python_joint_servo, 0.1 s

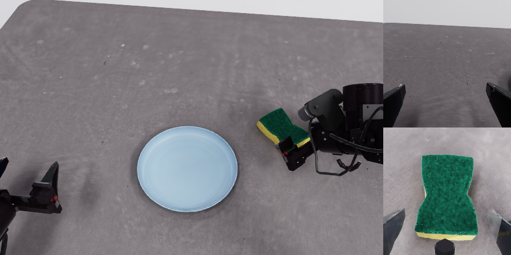R joints 10 105 57 -2 -20 -26, 425 -171 28, 52 45 -73, 67 -74 2, 92. L joints 1 1 1 -12 2 -4, 236 299 109, 98 -3 -22, -1 -100 8, 91. Camera -29 -14 599, 62 9 -78, 14 -99 0
right.servo_j([0.167, 1.830, 0.988, -0.032, -0.351, -0.453])
right.gripper.move(0.092)
left.servo_j([0.011, 0.009, 0.009, -0.205, 0.042, -0.069])
left.gripper.move(0.091)

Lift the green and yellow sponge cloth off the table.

right.servo_j([0.175, 1.861, 0.991, -0.007, -0.352, -0.441])
right.gripper.move(0.088)
